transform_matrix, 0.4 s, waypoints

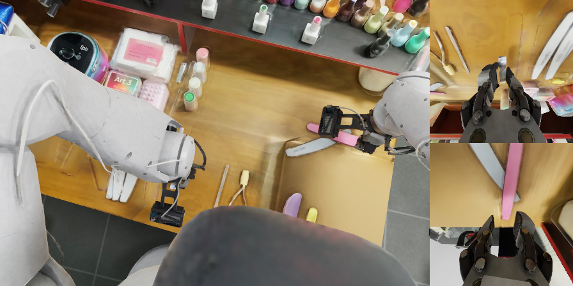R 495 -220 65, 0 1 -100, 100 6 0, 42. L 277 173 62, 0 0 -100, -11 99 0, 13. Camera 169 43 931, 23 8 -97, 31 -95 0
right matrix: -0.057 0.998 0.002 0.495 0.998 0.057 0.008 -0.220 0.007 0.002 -1.000 0.065; gripper: 0.042
left matrix: -0.994 -0.110 0.001 0.277 -0.110 0.994 -0.004 0.173 0.000 -0.004 -1.000 0.062; gripper: 0.013

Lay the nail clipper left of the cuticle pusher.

right matrix: 0.022 1.000 0.004 0.507 1.000 -0.022 -0.002 -0.222 -0.001 0.004 -1.000 0.057
left matrix: -1.000 -0.028 -0.002 0.277 -0.028 1.000 -0.001 0.161 0.002 -0.001 -1.000 0.052; gripper: 0.000
